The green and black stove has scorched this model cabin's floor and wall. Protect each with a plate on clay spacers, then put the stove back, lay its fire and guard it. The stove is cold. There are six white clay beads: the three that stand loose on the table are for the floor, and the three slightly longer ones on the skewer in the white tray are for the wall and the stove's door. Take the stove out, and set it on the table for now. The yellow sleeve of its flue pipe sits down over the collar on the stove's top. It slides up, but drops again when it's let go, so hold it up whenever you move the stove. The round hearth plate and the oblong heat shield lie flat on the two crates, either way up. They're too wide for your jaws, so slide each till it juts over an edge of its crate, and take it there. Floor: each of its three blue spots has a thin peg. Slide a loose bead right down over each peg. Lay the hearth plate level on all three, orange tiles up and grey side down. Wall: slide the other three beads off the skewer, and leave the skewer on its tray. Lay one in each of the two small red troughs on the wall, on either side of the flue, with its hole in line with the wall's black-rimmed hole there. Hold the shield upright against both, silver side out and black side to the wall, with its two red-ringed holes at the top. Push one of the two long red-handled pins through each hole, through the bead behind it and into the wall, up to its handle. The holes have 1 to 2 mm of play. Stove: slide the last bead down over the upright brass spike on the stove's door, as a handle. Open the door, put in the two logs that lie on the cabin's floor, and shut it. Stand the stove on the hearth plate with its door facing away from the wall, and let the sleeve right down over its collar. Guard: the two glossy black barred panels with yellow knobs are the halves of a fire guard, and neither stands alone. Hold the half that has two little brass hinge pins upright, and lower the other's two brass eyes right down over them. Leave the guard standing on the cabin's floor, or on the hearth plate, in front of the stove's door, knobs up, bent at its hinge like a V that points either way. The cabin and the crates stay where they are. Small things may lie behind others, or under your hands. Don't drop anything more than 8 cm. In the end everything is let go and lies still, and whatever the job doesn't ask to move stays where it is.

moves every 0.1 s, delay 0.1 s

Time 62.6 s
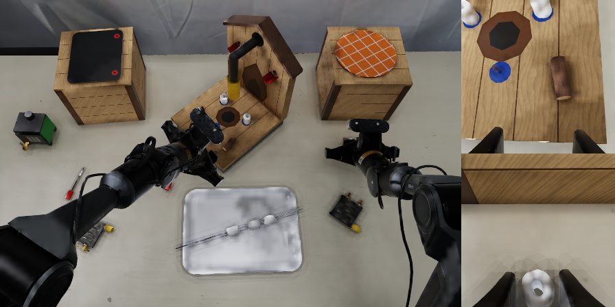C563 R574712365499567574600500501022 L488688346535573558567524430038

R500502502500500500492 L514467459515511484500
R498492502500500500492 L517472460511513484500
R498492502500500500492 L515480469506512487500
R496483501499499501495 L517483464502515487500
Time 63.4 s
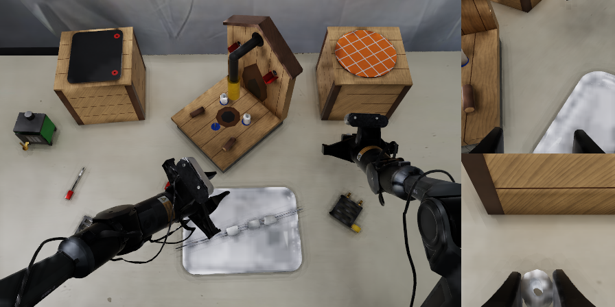C563 R566703363494569572600504505017 L496679318568554549551512415038

R435481492495489503500 L506498454491516493500
R434482493495489502500 L502500464492512496500
R435484497496490500500 L500498480495507498500
R437485499497491500500 L499497491498503499500
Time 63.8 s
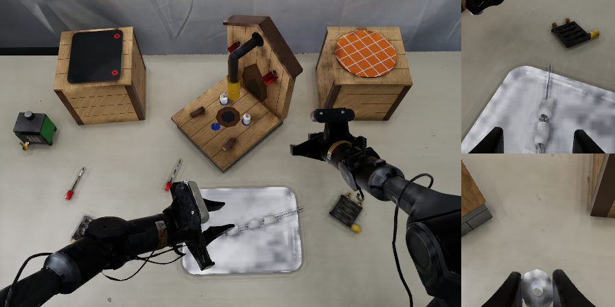C563 R544698361482572567598507519017 L498679305578554532538500407038

R439486502499492499500 L499496498
R441490504499493498500 L499496500
R441497501498494498500 L499496500
R442501499497493498500 L499496500
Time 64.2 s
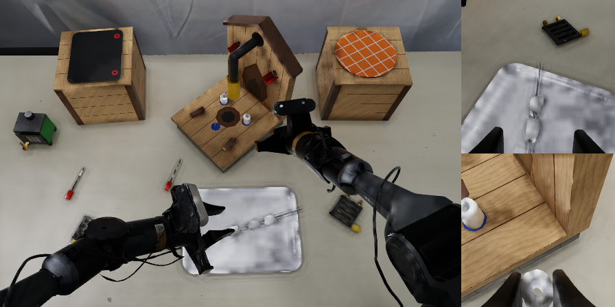C563 R523693362476572565596507528017 L498679304578554531537499407038

R452499505501497495500 L499496501
R463496512505501493500 L499497501
R446493513507499498500 L499498500
R425492512507494502500 L499498500
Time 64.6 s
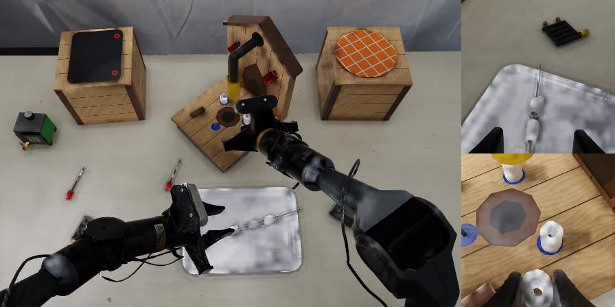C563 R507692364476570567595503531017 L498679304578554531537499407038

R442496507505495500500 L499497500
R470500504503500497500 L499497500
R495503502501503497500 L499498500
R505502504500504497500 L499498501
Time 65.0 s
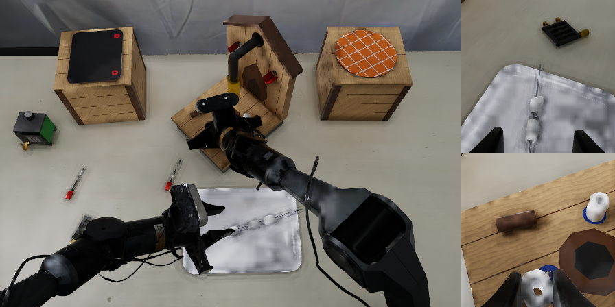C563 R491692366472567569593502536017 L498679304578554531537499407038

R503501503 L499498501
R503500503 L499498500
R502500502 L500498500
R502500502 L500498500
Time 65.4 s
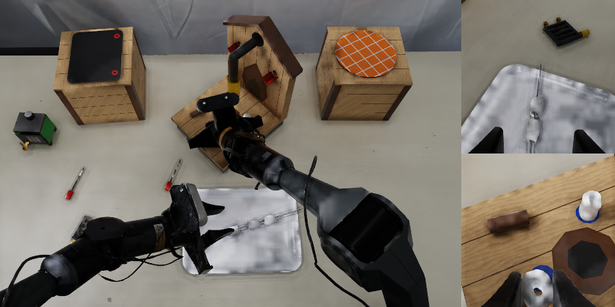C563 R491692366473567569594502535017 L498679304578554531537499407038

R502500502 L500498500
R502500502 L499498501
R502500502 L499498501
R502500502 L499498500
R502500502 L500498500
R502500502 L500498500
R502500502 L500498500
R502500501 L499498500
L499498501
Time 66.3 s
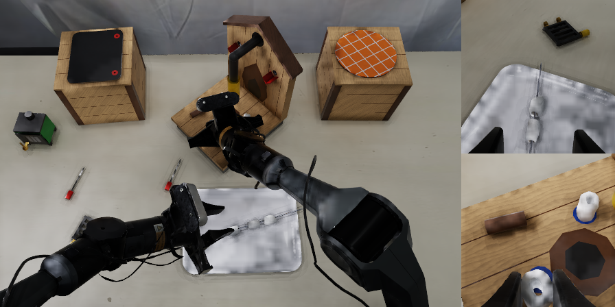C563 R492692366474567569594501534017 L498679304578554531537499407038

L499498501
L500498500
L500498500
R498501504 L500498500
R497502508 L499498501
R496502510 L499498501
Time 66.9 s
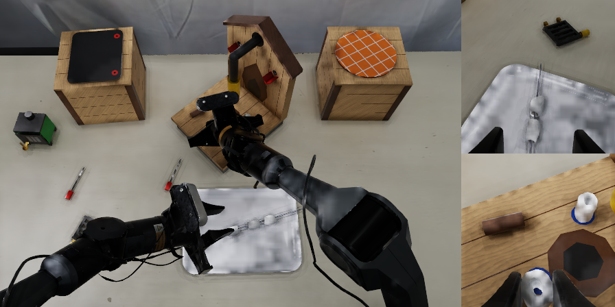C563 R491692367474567569594500534017 L498679304578554531537499407038

R497502511 L499498501
R499502508 L500498500
R501501504 L500498500
R501501502 L500498500
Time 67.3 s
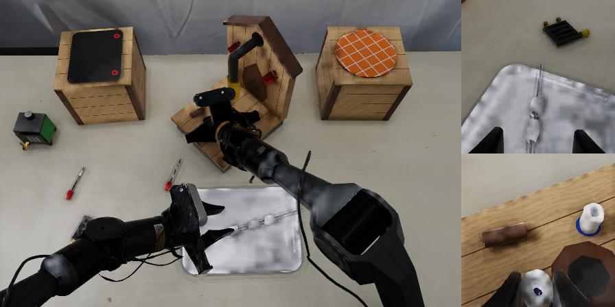C563 R490693370474567569594500535017 L498679304578554531537499407038

L499498500
L499498501
L500498500
hold
hold
hold
L499498501
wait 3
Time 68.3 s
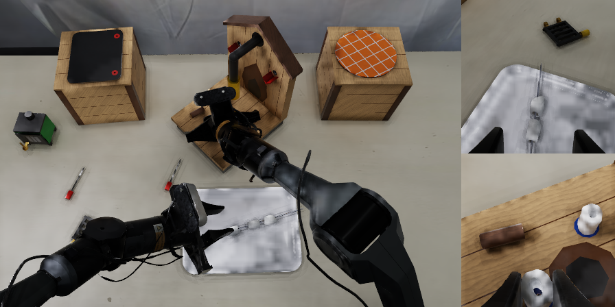C563 R491693370474567569594500534017 L498679304578554531537500407038

hold
R500502500
R500505500
R500506500
R500507500
R499508499
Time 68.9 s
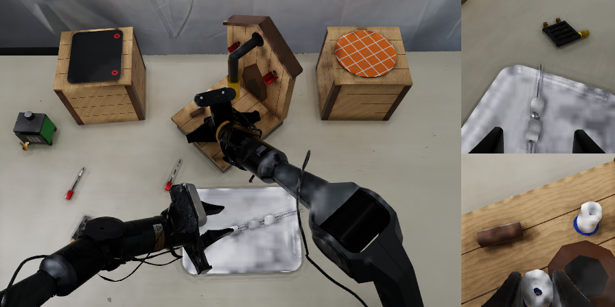C563 R491694370475568569594500534017 L498679304578554531537500407038

R499509499
R498512498
R498514498
R499516497
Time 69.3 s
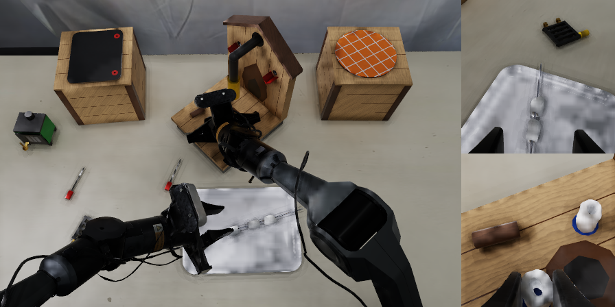C563 R491696371475567570594500533017 L498679304578554531537500407038

R499518497
R499517497
R500515497
R500516497
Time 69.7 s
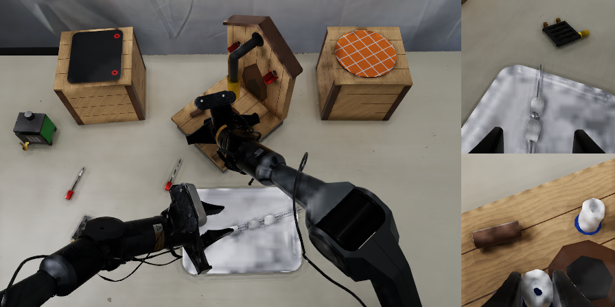C563 R490696371475566571594500533017 L498679304578554531537500407038

R500515497
R500515497
R500515497
R500515497
R500515497
R500515497
R500515497
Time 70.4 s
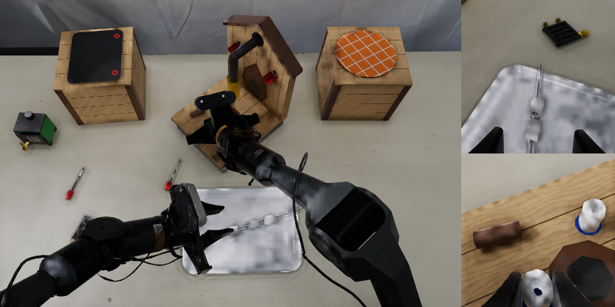C563 R490696371475566571594500533017 L498679304578554531537500407038

R500514497
R501514497
R501514497
R501514497
R501510497499499499500
R501506497
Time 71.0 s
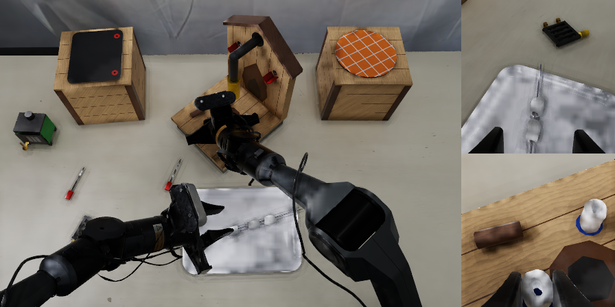C563 R490696371474565571594500534017 L498679304578554531537500407038

R501502497499500500500
R501499496
R501500496
R502500496
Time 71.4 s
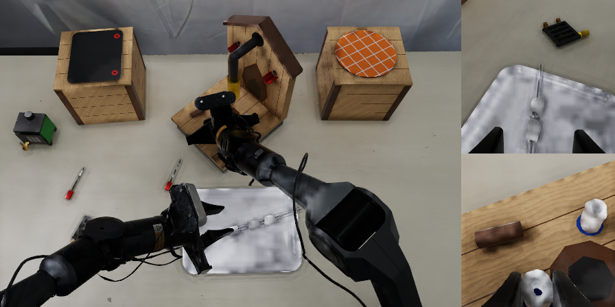C563 R490696371474565571594501534017 L498679304578554531537500407038

R502503497
R502505497
R502507497
R501509497
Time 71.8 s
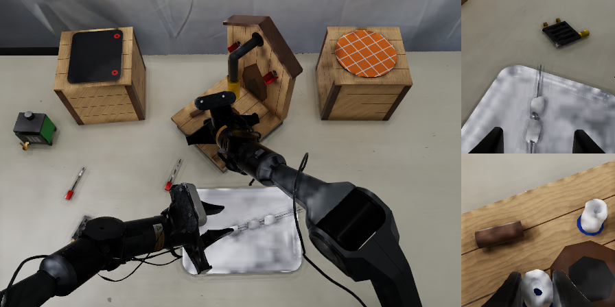C563 R490696371474565571594501534017 L498679304578554531537500407038

R502511497
R502513497
R502513496
R502512496
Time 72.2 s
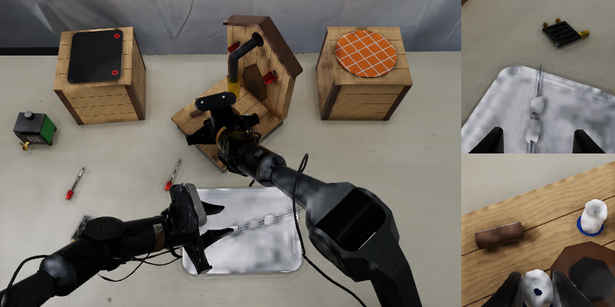C563 R490696371474564572594501534017 L498678304578554531537500407038

R502512497
R502512496
R502512496
R501512497
R502512497
R502512497
R502512496
R502512497
R502512497
R502512496
R502512497
R502512497
R502512497
R501507497499500499500
R501503498
R501498498
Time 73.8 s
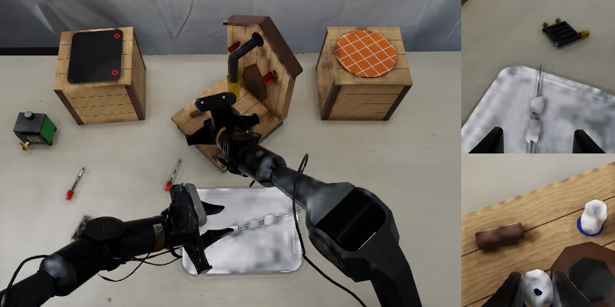C563 R490696371473564572594501534017 L498678304578554531537500407038

R501493499
R501489500500501500500
R501486500
R501487500
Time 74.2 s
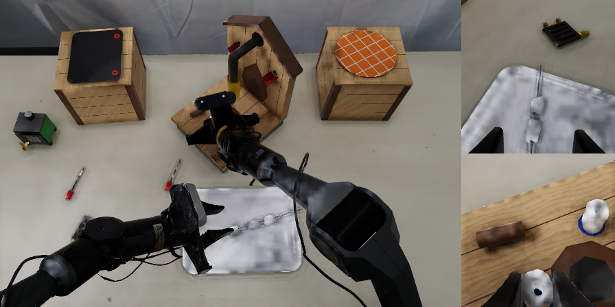C563 R490696371473565571594501535017 L498678304578554531537500407038

R500487500
R499486501
R499485501
R498485501
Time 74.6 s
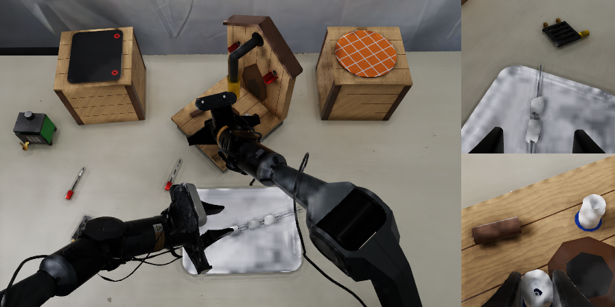C563 R491697371474566570594501534017 L498678304578554531537500407038

R498486501
R498485501
R499485501
R499486501
R499486501
R499486501
R499485501
R499486501
R498486501
R498486501
R499485501
R499485501
R499486501
R498486501
R499486501
R499486501
R498485501
R499486501
R499486501
R499486501
R499486501
R499486501
R498486501
R498488501
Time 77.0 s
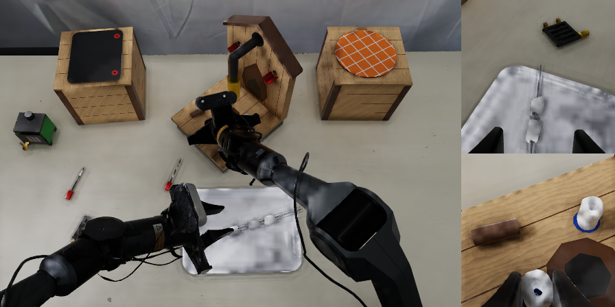C563 R491695371475566571594500533017 L498678304578554531537500407038

R498493500
R498496499
R498497499
R498497499
R498497499
R498497499
R498497499
R498497499
R498497499
R498497499
R498497499
R499498497499499499500
R500499495497498498500
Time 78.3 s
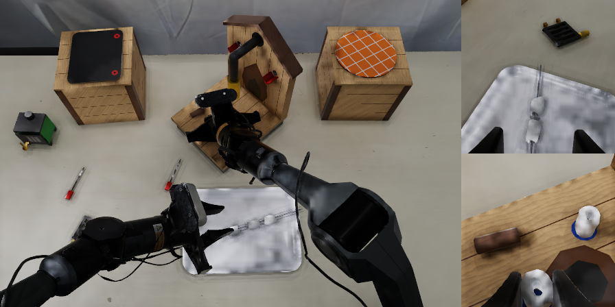C563 R491694371475565571594500533017 L498678304578554531537500407038

R500499496497498499500
R500499498
R500498500
R501497501
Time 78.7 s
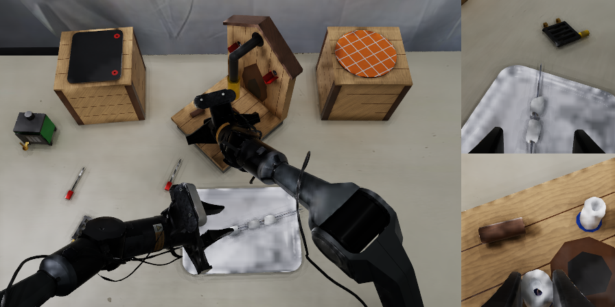C563 R490695370474568569594500535017 L498678304578554531537500407038

R501497501
R501497501
R501497501
R501497501
R501498501
R501498501
R501499501
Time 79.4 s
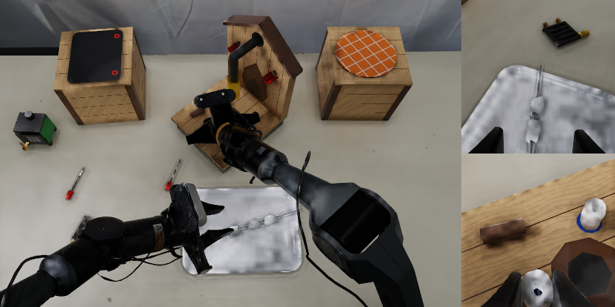C563 R491694370474568569594500535017 L498678304578554531537500407038

R501499501
R501499501
R501499501
R502498502
R501499501
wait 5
R500502500
R500504501
R500506501
R500509500
